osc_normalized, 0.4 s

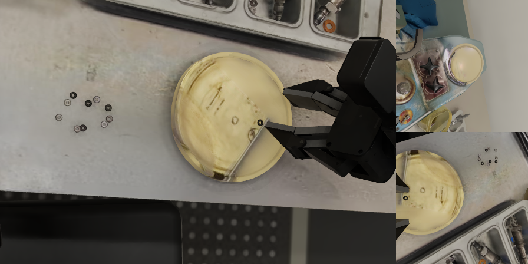R 219 -147 53, 24 39 -89, 85 -52 0, 35. L 258 428 308, 75 -33 -57, -41 -91 0, 107. Camera 145 210 699, 8 -37 -93, -3 -93 36

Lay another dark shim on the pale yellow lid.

[-0.070, -0.363, -0.121, -0.011, -0.006, -0.067, 0.32, 0.000, 0.000, 0.000, 0.000, 0.000, 0.000, -1.00]
